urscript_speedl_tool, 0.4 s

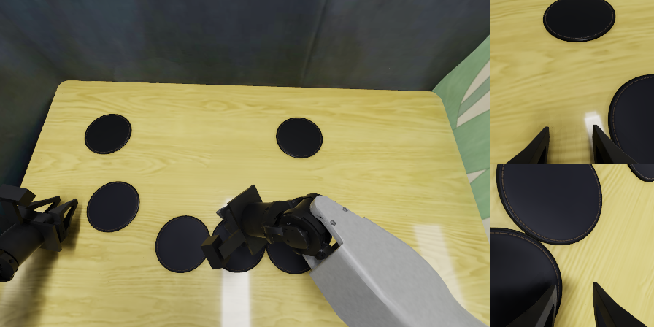R -41 509 101, -62 77 18, -41 -51 76, 31. L -384 522 135, 11 59 80, 98 8 -19, 37. Camera 547, 0 92 40, 100 0 0

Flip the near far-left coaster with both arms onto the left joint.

speedl(in_tool([0.067, 0.062, 0.069, 0.29, 0.01, -0.60]), a=5) # right
rq_move(165) # right
speedl(in_tool([0.000, 0.000, 0.000, 0.00, 0.00, 0.00]), a=5) # left
rq_move(148) # left
